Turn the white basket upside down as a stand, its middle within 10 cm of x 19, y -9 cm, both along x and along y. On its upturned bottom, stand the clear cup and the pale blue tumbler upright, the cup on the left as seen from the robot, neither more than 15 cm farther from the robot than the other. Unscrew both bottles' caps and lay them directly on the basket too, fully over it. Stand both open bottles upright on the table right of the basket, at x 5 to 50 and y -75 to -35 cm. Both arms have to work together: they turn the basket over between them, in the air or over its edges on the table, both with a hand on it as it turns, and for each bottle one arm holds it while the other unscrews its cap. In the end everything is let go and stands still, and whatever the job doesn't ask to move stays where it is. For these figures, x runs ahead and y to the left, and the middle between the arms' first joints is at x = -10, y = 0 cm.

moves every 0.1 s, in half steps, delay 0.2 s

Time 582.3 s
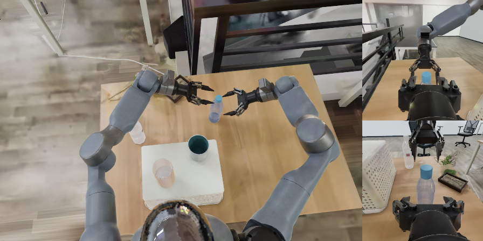C566 R544781394419558501501500600093e604692315 L536757393593537497496500400061e428722314

R465526498 L530520499
R484514501500498500460 L514514497499500501460
R497504500500498500460 L504508499499500501460
R501500504503500500460 L497506500499500501460
R501500501500502500460 L499504499499500501469
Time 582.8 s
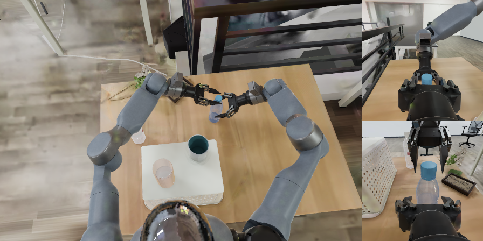C566 R535787393418558498498501600075e599696318 L543761393592538497497500400040e433723314

R501500499500502500460 L499504499499500501470
R501500499500500500460 L500504500500500500470
R501500499500500500460 L500504500500500500470
R501498501500516500490 L499502501500488500490
R500496503500532500490 L496498501500476500490
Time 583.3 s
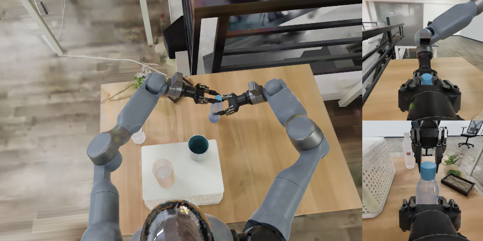C566 R535787393418557499498500600057e600695317 L543761393592538497497500400031e432723314

R494494491499534501490 L493494490499472499490
R492492489499534501490 L492492489500472500490
R492490489499536501490e557476447 L492490489500474500490
R492490489499536501490e553484445 L490490487501474499490
R492488489500536503490 L489488489501472499490
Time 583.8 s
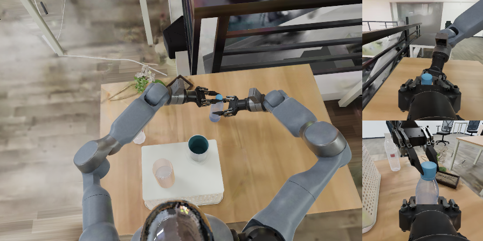C566 R536786395422558523527499596057e610687308 L544760394590539518520500402031e420730308

R490488490499534501490 L489488489499472499490
R492490489499534501490 L489486489499474499490
R493490490501536501490 L489486491501472499490
R496492490500536503490 L489486491501472499490
R494492489499536501490 L489486491499472499490e486510486
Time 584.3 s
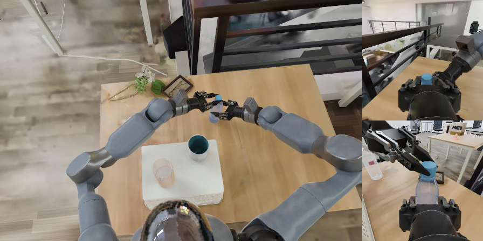C566 R536784394434558548558499581057e620684297 L542758393582539541545500411031e413738301

R494492494499536501490 L487486496499472499490e490502493
R493488496500536503490 L487488498501472501490
R496494496500520500490 L492484497500484500490
R500500494 L500476497e490472513
L500476500e481458518
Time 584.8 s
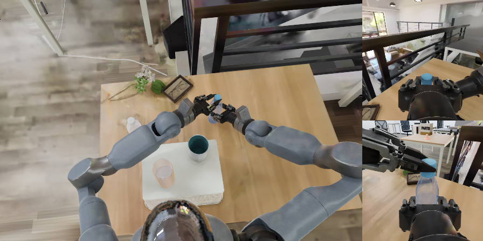C566 R536783393452557566581500559057e623684293 L540755392570539560566500425031e412742298

R497496500 L496480501
R497496500 L493486501
R497496500 L490486504e483466511
L490484504e482458513
L486484508
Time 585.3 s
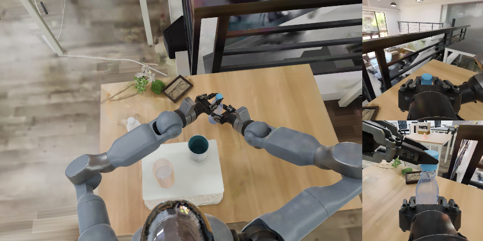C566 R536783393453558567582500558057e623684293 L542751391570538560566498425031e411737301

L487486507
L487486507e484468507
L487490507e484470507
L484494510
L486500506
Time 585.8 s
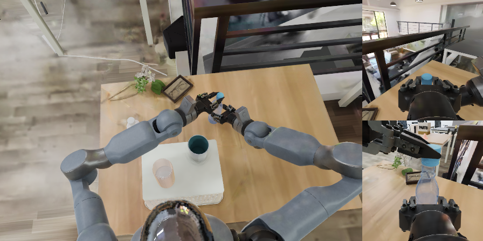C566 R536783393453558567582500558057e623684293 L542747391570538560566498424031e409730303

L487498507
L487498507
L487498507
L491498506
L497498503
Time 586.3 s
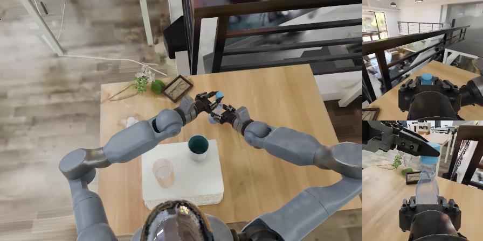C566 R536783393453558567582500558057e624684293 L541747391570539560566499425031e408729303

L497498503
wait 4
R517496497500494500490 L479498479500504500490
R534492495500488500490 L458498457500508500490
R545496500500492500490 L459498456500508500490
R545496500500490500490 L466500449500510500490e446474471
R545494495500488500490 L461500443500512500490e441470466
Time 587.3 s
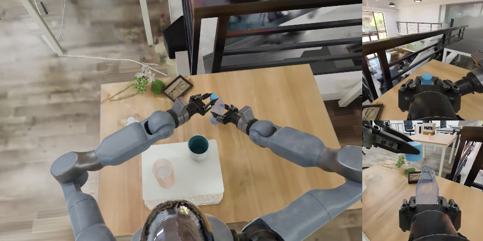C566 R539781392448557564578500563057e626684290 L535747387571539559564499423031e401727299

R547496502500492500490 L461502454501510501490
R544496499500490500490 L465502453501508501490
R545496498501488499490 L459504445500510500490
R547496502501492499490 L462504450500510500490
R544498499500490500490 L462510450499510501490
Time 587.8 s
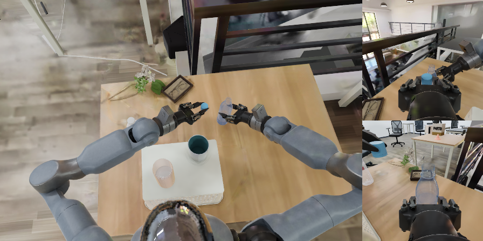C566 R548780390441557557569501572057e629684283 L524746376576538553558500418031e388722290

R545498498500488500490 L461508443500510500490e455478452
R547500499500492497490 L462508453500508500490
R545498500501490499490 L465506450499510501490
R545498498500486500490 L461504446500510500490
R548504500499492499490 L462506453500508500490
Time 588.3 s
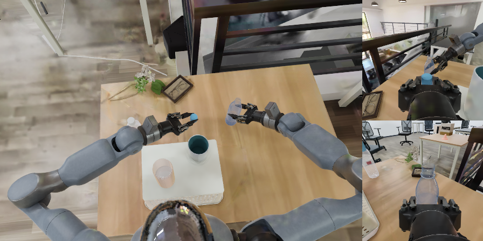C566 R557779388435557550561500579057e631684280 L513748364580538547551500414031e377718278

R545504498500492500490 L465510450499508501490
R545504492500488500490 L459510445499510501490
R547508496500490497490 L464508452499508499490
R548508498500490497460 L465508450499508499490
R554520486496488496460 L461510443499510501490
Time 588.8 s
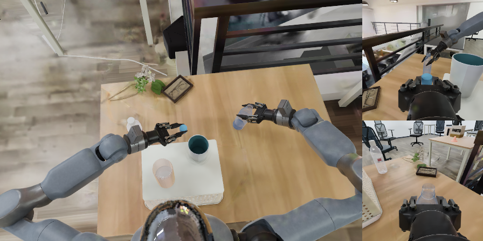C566 R566776387429556542551500586050e631685280 L503748352583538541544500410030e368713264

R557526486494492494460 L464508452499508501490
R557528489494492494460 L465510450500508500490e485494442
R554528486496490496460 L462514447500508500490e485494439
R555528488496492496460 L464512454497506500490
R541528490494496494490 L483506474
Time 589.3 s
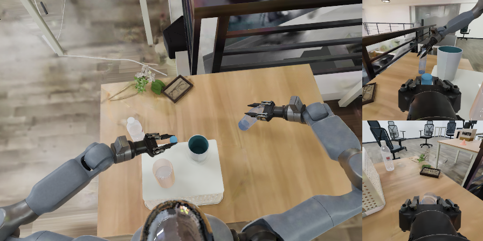C566 R573774386424555534540499592041e629685284 L493749339586538534537500407031e364709250

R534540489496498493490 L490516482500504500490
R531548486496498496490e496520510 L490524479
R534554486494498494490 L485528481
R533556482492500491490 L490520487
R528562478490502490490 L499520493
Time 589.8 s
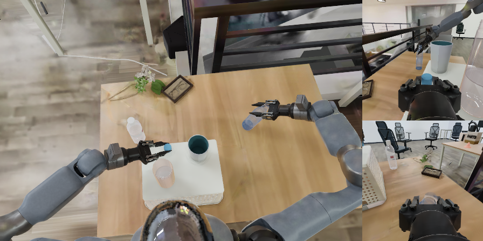C566 R578774387421553531535497594041e628687287 L488752333587538531534500406031e362708243

R528568475489502491490 L501520496
R528572475489502491490 L500520497
R529578472489502491490 L503518497
R529578472490502490490 L506514497
R527584473490502490490 L506512497
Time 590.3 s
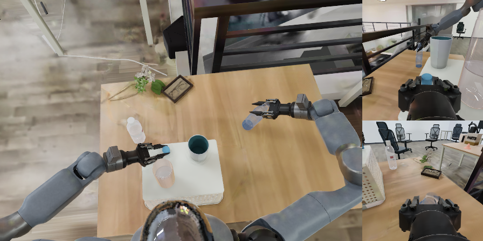C566 R578774388421553531535497594041e627688288 L486756332587538532534500406031e362707241

R526588472489500491490 L507514496
R526592472489500491490 L510514496
R527592471489500491540 L510508496499504499520
R527592468487500490540 L511506494499504499520
R526588466487500490540 L510506496500502500517
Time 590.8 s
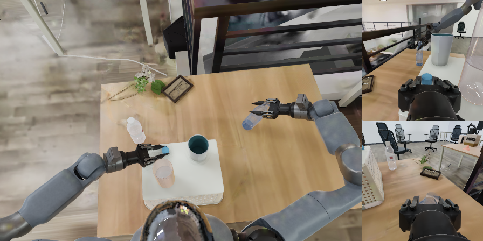C566 R578774389421552532535496594043e627688288 L485758332587538532534500406031e362708241

R500500500500500500528 L500500500500500500506
R500500500500500500515 L500500500
R500476525508502503507
R504516496
R507506499
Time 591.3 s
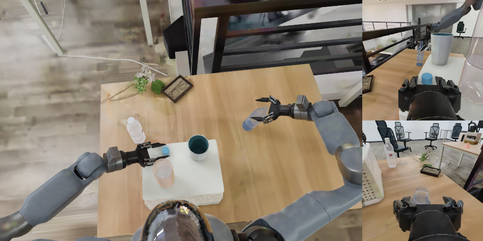C566 R579778388422553531535496594092e627689289 L485759332587538532534500406049e362708242

R504502499
R503502500
R503502500
hold
hold
